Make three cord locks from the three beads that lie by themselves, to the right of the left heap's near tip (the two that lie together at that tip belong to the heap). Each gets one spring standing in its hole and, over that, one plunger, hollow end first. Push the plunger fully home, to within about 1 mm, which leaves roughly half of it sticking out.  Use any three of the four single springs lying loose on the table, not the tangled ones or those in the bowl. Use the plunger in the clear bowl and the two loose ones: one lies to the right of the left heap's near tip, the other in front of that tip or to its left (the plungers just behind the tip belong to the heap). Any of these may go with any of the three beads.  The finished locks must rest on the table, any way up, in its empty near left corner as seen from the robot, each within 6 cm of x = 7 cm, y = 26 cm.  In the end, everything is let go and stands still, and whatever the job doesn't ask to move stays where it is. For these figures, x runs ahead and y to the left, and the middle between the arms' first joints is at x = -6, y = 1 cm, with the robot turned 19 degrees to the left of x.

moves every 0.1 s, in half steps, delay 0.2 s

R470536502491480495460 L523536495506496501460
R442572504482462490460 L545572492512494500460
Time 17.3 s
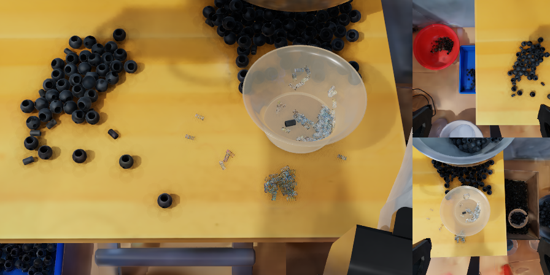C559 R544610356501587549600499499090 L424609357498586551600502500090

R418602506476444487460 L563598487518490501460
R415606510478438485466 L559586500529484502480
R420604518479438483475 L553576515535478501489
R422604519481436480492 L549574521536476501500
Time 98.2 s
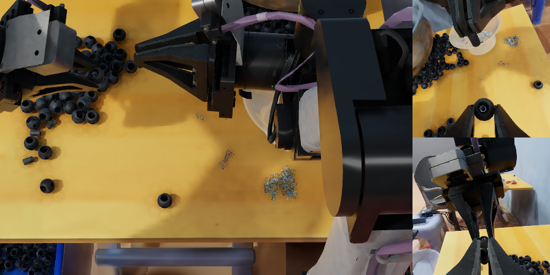C559 R485637355400499507507501600006 L473648355585551510494528404016

L514498540
L511492537
L505490518
L498492500
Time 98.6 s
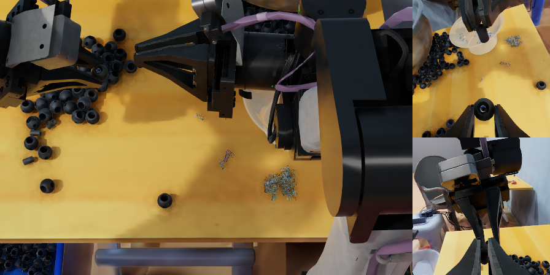C559 R485637355400499507507501600006 L474650357586551508494526404016

L497492492
L494492487
L493492483
L493492481
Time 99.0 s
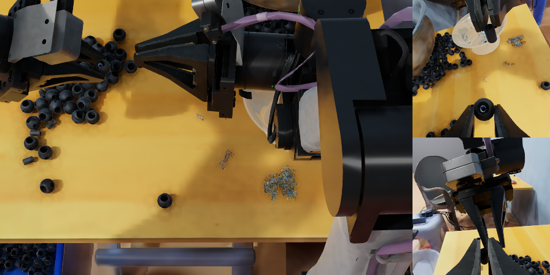C559 R485637355400499507507501600006 L474650358586551509494527404016

L492492483
L494492487
L495492493
L497492496
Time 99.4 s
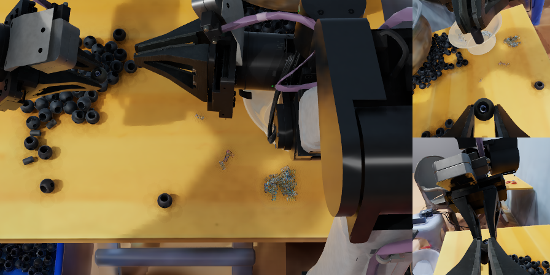C559 R485637355400499507507501600006 L473649356585551509494526404016

L498492498
L498492498
L498492498
L498494498
hold
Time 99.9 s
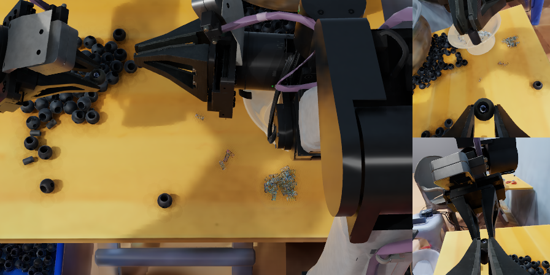C559 R485637355400499507507501600006 L473649355585551509494527404016

hold
hold
hold
L507502517
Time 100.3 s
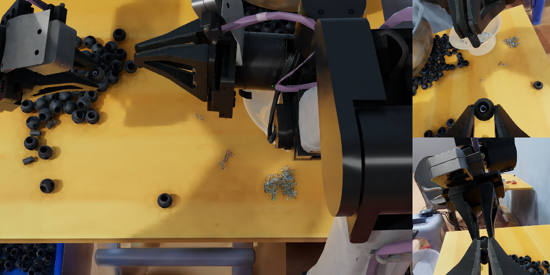C559 R485637355400499507507501600006 L473648355585551510494528404016

L512502529
L516500540
L514500538
L507500521
L501500504
L497502494
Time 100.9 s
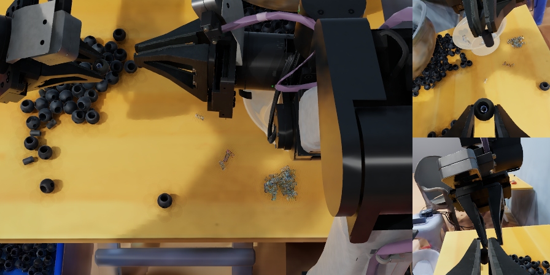C559 R485637355400499507507501600006 L474648358586551510494528404016

L495502491
L496500484
L494498485
L494500485
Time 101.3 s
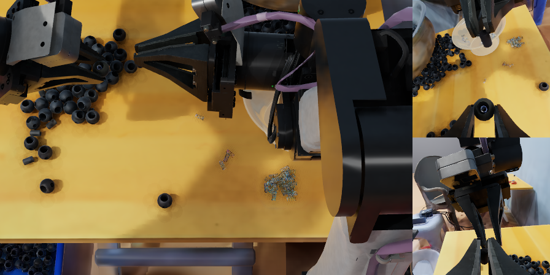C559 R485637355400499507507501600006 L474649357586551510494527404016

L495500491
L497502496
hold
hold
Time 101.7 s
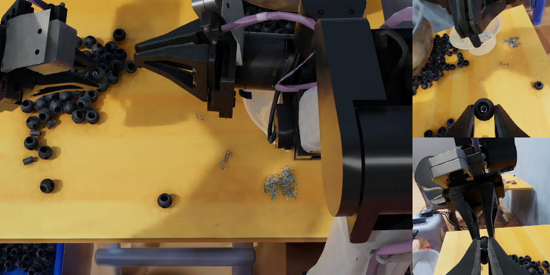C559 R485637355400499507507501600006 L473648355585551510494528404016

hold
L500500500496500503490
hold
L500500502491500505490
L499500504487500508490
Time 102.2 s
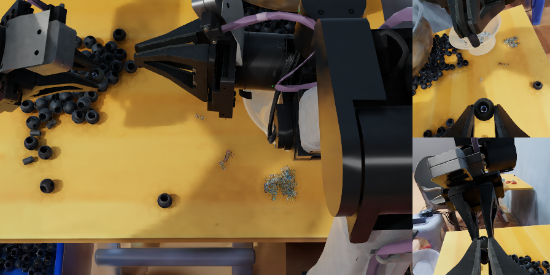C559 R485637355400499507507501600006 L473648354585551509494527404016

L499500506479500511490
L498506502473498512490
L500510498470498514490
L501512494466500515490
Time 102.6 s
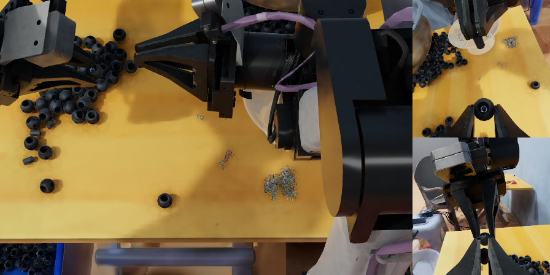C559 R485637355400499507507501600006 L472647355585553508494524403016

L499510496468500515490
L499510496469500512490
L499510492473498512490
L501510492479498509490
